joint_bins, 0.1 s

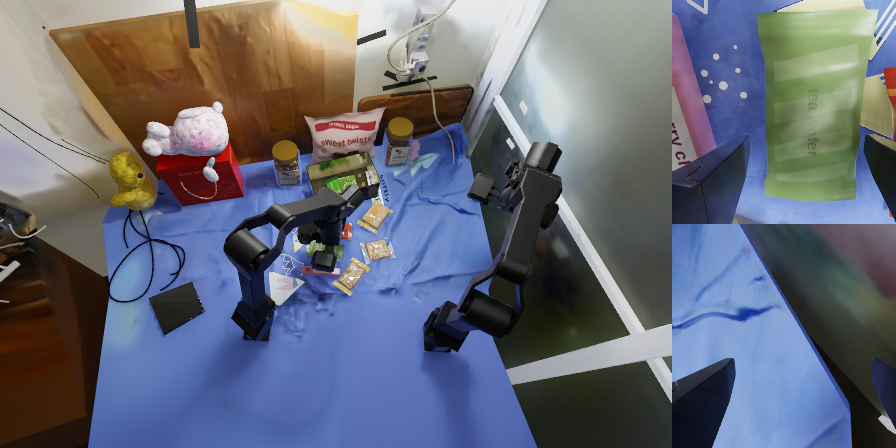R joints -25 79 74 -58 0 0, 293 -371 206, 41 -20 -89, -44 -90 0, 69. L joints -37 101 60 -51 -1 -118, 230 59 25, -2 3 -100, 99 -16 -3, 59. Camera -192 17 963, 47 3 -88, 6 -100 0

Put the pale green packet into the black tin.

128 128 128 128 128 128 204 128 129 127 129 128 128 176
